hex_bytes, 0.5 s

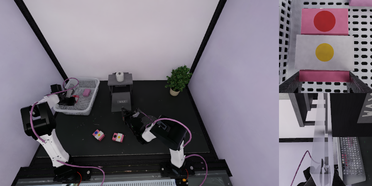R -97 698 451, -54 0 84, 0 100 0, 8. L -524 789 573, -2 86 52, 100 3 -1, 46. Camera 847, 2 76 65, 100 -2 0

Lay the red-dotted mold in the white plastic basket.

800800800800800800FFF7C380685B7FF7FA8039F4
